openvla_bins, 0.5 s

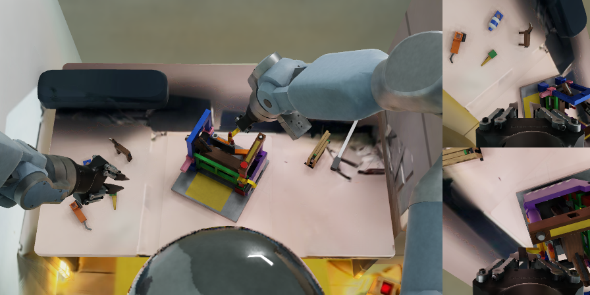R 47 -51 1269, -23 19 95, -73 62 -30, 14. L -196 71 1121, 41 11 91, 52 -85 -13, 21. Camera 1215, 0 -43 -90

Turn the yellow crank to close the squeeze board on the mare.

122 124 131 128 103 77 0 128 128 128 128 128 128 54
